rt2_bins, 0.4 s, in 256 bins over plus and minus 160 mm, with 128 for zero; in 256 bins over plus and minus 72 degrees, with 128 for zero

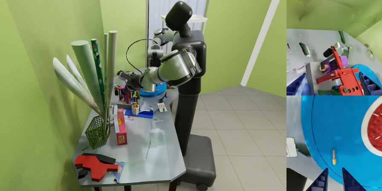R 203 -145 125, -1 0 -100, 37 -93 0, 23. L 379 173 298, 72 -53 -44, -21 -78 59, 82. Camera 58 1124 886, 17 -81 -57, -98 -20 0

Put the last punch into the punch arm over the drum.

0 128 129 122 128 127 129 197 128 128 128 128 128 128 52
